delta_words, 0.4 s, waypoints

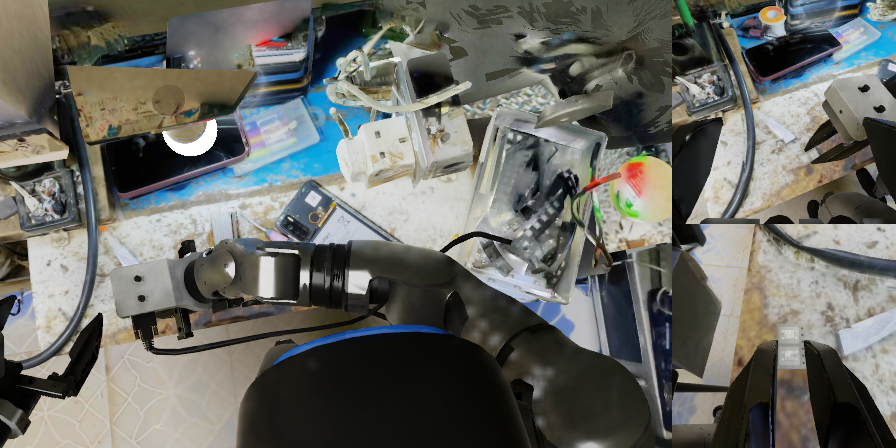R -217 672 28, -73 65 -20, -25 2 97, 14. L -262 526 11, 18 56 81, 98 -4 -19, 82. Camera 707, 0 98 18, 100 0 0

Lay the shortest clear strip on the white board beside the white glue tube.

R left 12 down 22 away 2 tipaway 1 ccw 1 close 14 L right 0
